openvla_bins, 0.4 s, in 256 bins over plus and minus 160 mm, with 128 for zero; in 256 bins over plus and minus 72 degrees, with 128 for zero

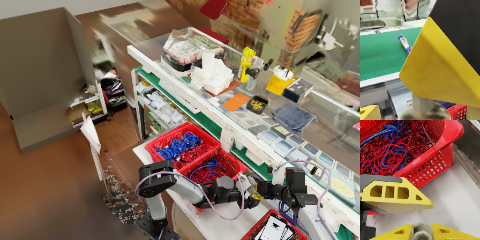R 330 271 1023, -41 1 91, 90 12 41, 12. L 317 298 1044, 96 -5 29, 26 62 -74, 60. Camera 1126, 0 -73 -68

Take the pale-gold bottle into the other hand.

128 128 128 128 128 128 0 128 129 128 128 128 129 0
